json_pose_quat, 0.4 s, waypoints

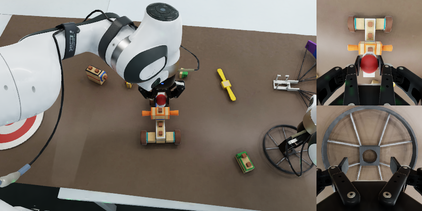R 338 -409 44, 0 0 -100, 48 -88 0, 76. L 403 45 165, -2 1 -100, -13 99 1, 38. Camera -7 8 859, 49 6 -87, 10 -99 -1
{"right": {"position": [0.338, -0.409, 0.044], "rotation": [0.001, 0.968, 0.250, 0.001], "gripper": 0.076}, "left": {"position": [0.403, 0.045, 0.165], "rotation": [0.012, 0.066, -0.998, -0.005], "gripper": 0.038}}

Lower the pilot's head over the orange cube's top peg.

{"right": {"position": [0.337, -0.409, 0.044], "rotation": [0.001, 0.969, 0.249, -0.004], "gripper": 0.077}, "left": {"position": [0.396, 0.046, 0.149], "rotation": [0.000, 0.059, -0.998, -0.002], "gripper": 0.000}}
